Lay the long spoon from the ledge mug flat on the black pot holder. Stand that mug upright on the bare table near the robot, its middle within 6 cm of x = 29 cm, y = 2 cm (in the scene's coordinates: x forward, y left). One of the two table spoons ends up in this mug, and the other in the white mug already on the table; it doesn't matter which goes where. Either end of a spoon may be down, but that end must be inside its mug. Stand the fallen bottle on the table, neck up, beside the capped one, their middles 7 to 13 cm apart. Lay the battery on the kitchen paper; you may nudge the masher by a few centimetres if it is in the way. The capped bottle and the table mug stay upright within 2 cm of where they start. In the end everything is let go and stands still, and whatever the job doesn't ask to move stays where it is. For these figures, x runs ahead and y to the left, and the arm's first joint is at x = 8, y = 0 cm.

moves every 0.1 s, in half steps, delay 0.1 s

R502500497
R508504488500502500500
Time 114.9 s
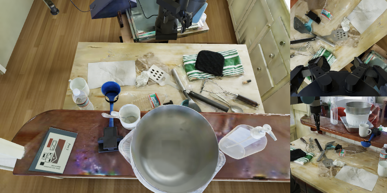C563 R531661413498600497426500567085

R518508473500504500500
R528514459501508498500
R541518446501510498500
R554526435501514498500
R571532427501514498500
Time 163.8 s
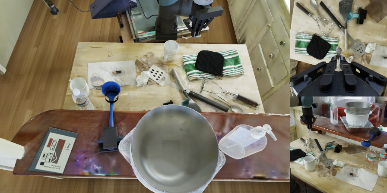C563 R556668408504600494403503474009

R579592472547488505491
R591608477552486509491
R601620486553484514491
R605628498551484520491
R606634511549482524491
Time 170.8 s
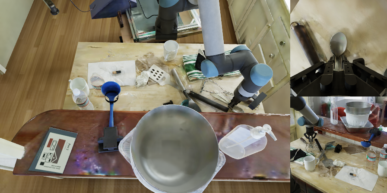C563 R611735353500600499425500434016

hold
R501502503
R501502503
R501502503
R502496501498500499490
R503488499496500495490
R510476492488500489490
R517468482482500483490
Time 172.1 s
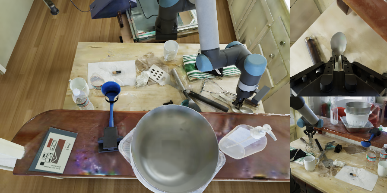C563 R616726348518596480425500434016

R512438479469500472490
R504422493470496473490
R497408505472492477490
R484400523478480478490
R476400532483472482490
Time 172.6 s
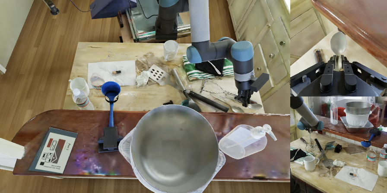C563 R618711346538584461428500431016

R467410543490462483490
R463418545492460487490
R458426549493458488490
R458428549492458487490
R455428549492458487490
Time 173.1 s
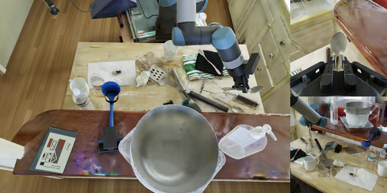C563 R610691356560575471454502411016

R452428550492458487490
R452430547493460488490
R453432545493462488490
R464448531496472492490
R473462523496480495490
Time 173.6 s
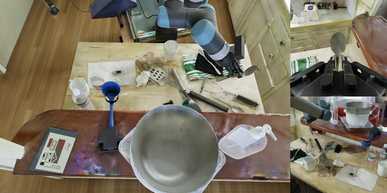C563 R600678366572568487481502402016

R487482508497492498490
R493488503
R501494498
R500494500
R500494500
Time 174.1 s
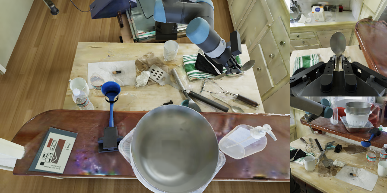C563 R598675367574566490487500401016

R500494500
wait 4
R492502502
R471508507501500503490
R438516516501500506490
R407524531504500508490
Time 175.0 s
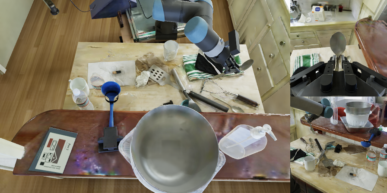C563 R595675368573567490487500401016

R381530548504500508490
R369534566506498506490
R364536584507496504490
R367534604508496503490
R378530620507494497490
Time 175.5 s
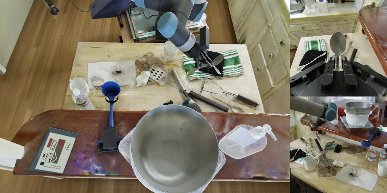C563 R568681381570571494488503401016

R397522631506494492490
R418514636505492486490
R442506637501492484490
R462500629497492479490
R481494618494494477490
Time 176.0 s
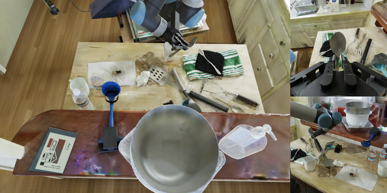C563 R548684411576565500494507400016

R495490600492494476490
R505486585491496477490
R509486566492496480490
R509488547493498486490
R507492529495500489490
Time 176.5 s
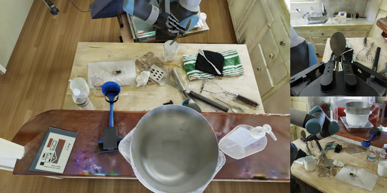C563 R547681430586551499498502400016

R505498513
R504502505
R502502501
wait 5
R500508500
R499514502
R499522502
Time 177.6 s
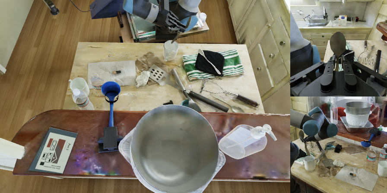C563 R547681433588548498498500400016

R497524501
R497528501
R494530501
R496530502
R496530499
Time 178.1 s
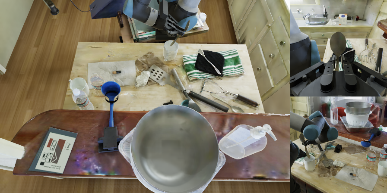C563 R547687433588548498498500400016

R497528501
R496528499
R496528502
R496530499
R497530501
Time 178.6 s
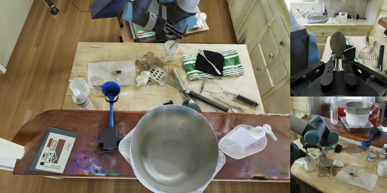C563 R546693433588548498498500400016

R497530501
R496528502
R494528501
R496528499
R497530501
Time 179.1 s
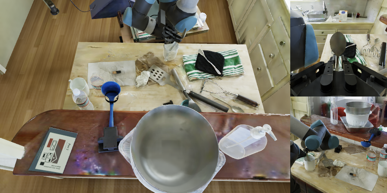C563 R545700433588548498498500400016

R497530501
R496530502
R497524501
R497520501
R498510499500500500531
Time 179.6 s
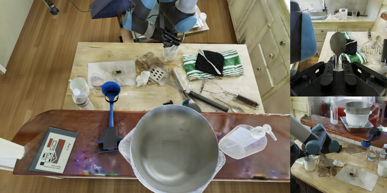C563 R544706434588548498498500400016

R500504500500500500531
R500500500500500500531
R500500500500500500522
R488492499500500500511
R478484500
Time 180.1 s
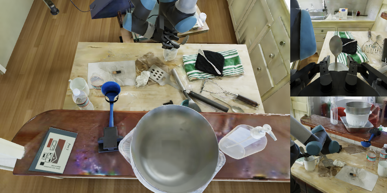C563 R544707434588548498498500400047

R455468496501500503500
R441456494
R459446465505508518500
R489442437510516528500
R515442416513520538471
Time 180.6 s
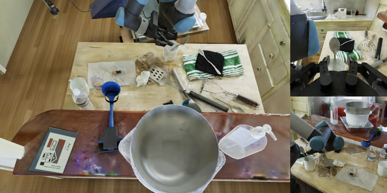C563 R536699430585553497495502400048

R518442413513520538471
R519444414513520538472
R520442412513522538487
R519444419513520535500
R519446421513518535500
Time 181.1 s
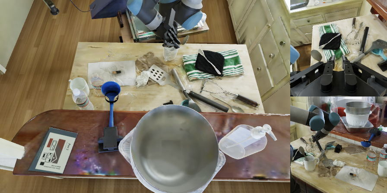C563 R540686411565576492477509403019

R515460442508514527500
R511472459507510519500
R502486482502504508500
R501492491
hold
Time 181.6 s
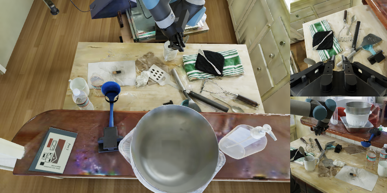C563 R542680401551586492468510406019

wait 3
R499498497
R502502489503502502500
R507508478509502504500
R512516467516502508500
R517522456518502512500
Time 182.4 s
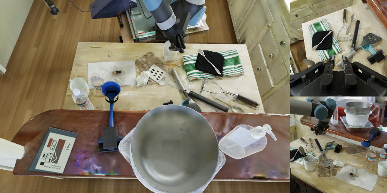C563 R543680399549587494467512406019

R524528444520504516500
R534536431521506519500
R548546421520506523500
R561554416520508528500
R576562412517510528500
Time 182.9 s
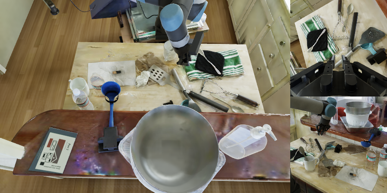C563 R551688385536593506461521410019

R592570410513512531500
R607578413509512530500
R620582419506512531500
R627584429503512528500
R632586440498512528500
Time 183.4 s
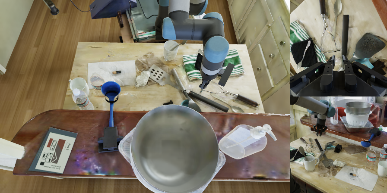C563 R574704365514598512448518416019

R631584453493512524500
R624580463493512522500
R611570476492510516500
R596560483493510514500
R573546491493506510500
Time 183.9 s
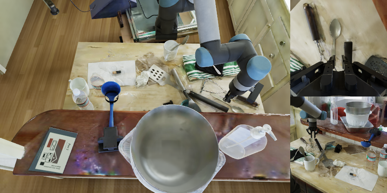C563 R601721356498600506439504421019

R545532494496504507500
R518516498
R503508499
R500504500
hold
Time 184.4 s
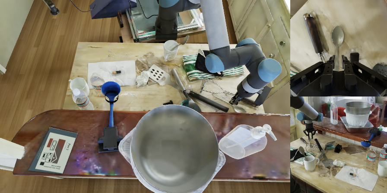C563 R609726355495600504437500422019

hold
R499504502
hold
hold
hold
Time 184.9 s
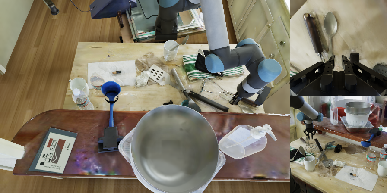C563 R609726355495600504437500422019

R507504500
R516506498
R524508497499502497500
R527508496
R527508496
R528508495
R528508495498500499500
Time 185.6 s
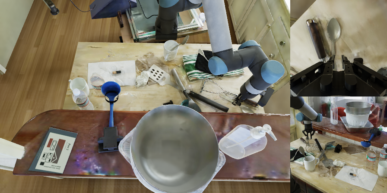C563 R614728355496600504436500423019

R529508496
R527508496498500496500
R528510495
R522516496
R518522498
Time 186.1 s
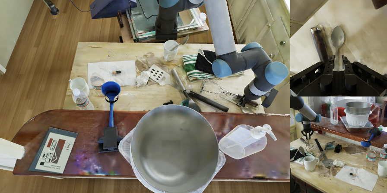C563 R621731354497600503436500423019

R508524498
R507524497
R502518497
R503514499
R500506500
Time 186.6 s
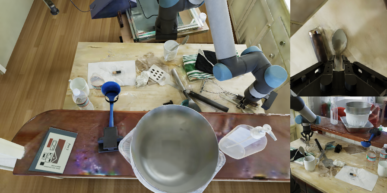C563 R622735353497600502436500423019

R500504500
R499502502500500500481
R500502500500500500481
R500502500500500500482
R500500500500500500490
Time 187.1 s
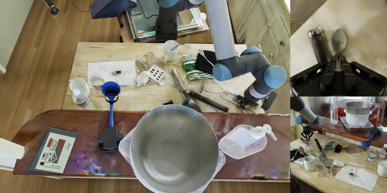C563 R622736353497600502436500423010

R499500502500500500490
R499500502500500500490
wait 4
R501492498498500496490
R502484497494500494490
R503470485487500484490
R503460473480500477490
R498442470474500468490
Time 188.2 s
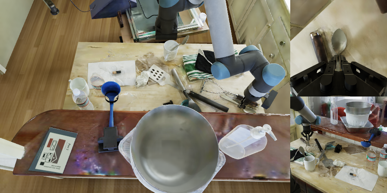C563 R622733352503600498436500423010

R497430476472500467490
R485410490472502467490
R477396499472504469490
R457386510476508474490
R447384515478510478490
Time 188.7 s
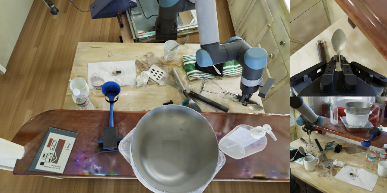C563 R620716349527593477435500424010

R425394515483518486490
R413402514487522491490
R400412512491528496490
R399416514491528496490
R396420514492528497490
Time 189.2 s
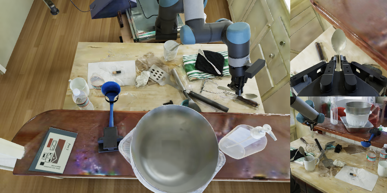C563 R602695352530588462424499435010

R397420517492526497490
R397420517492528497490
R396420519492528497490
R396420519492528497490
R396422522492526497490
